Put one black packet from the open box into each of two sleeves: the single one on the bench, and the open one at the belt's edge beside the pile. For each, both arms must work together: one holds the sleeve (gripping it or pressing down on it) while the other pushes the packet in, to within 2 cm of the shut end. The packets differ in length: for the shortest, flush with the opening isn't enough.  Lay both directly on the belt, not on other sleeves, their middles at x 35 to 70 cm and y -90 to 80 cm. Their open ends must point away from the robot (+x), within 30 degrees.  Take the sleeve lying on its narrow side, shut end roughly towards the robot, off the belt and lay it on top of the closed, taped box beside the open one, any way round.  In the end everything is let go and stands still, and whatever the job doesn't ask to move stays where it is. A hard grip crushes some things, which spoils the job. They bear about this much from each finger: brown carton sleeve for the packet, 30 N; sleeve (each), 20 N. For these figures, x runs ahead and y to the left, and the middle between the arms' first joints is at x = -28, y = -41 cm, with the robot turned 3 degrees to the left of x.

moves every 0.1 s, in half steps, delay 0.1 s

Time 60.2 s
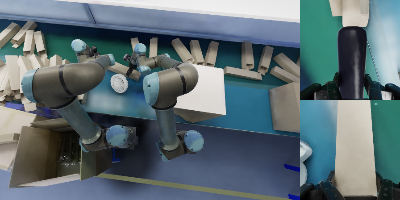C570 R459741398464593501540515590069 L388723426487588546456536418047

L526558504
L526556498
L518534494
L508516497
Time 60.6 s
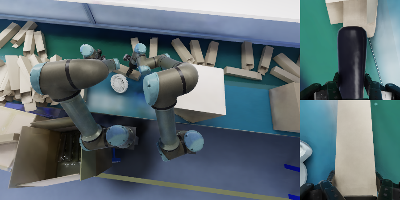C570 R459741398464593501540515590069 L392732428486587547456537418047

L504506500
L504504500
L504504500
L504504500
L504504500
L504504500
L504506500
L504506502
L506508503
L506508503
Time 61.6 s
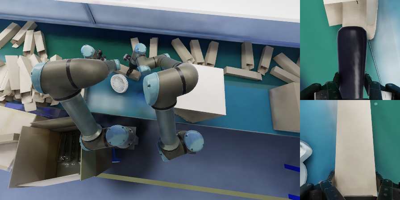C570 R459741398464593501540515590069 L393733428485587547456537418047

L506508505
L506506505
L506506505498500498490
L508506501
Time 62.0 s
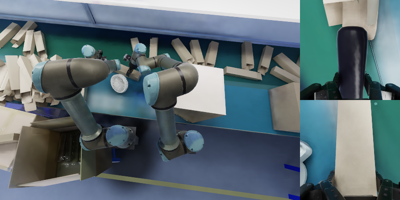C570 R459741398464593501540515590069 L393734428485587546456536418047

L508506501
L510504499
L512504499
L512506497
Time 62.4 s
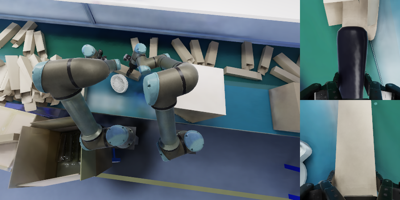C570 R459741398464593501540515590069 L394734428485588546457536417047

L500500500
L500500500
L498500502
hold
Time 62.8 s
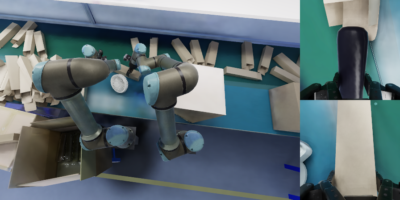C570 R459741398464593501540515590069 L394734428486588546457536417047

hold
L498500500
L496500502
L494500503
L494502503
hold
